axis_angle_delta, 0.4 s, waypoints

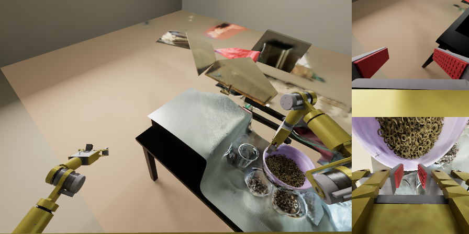R 542 -508 156, -2 0 -100, -78 62 2, 31. L 564 422 127, 73 1 -68, 0 -100 -2, 83. Base. Camera 60 0 927, 68 0 -73, -1 -100 0

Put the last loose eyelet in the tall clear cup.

right position: -0.4 -5.7 -6.6; rotation: -0.04 -0.09 -0.99 13.6; gripper: 3.3
left position: 0.0 0.0 0.0; rotation: -0.36 -0.79 0.49 0.1
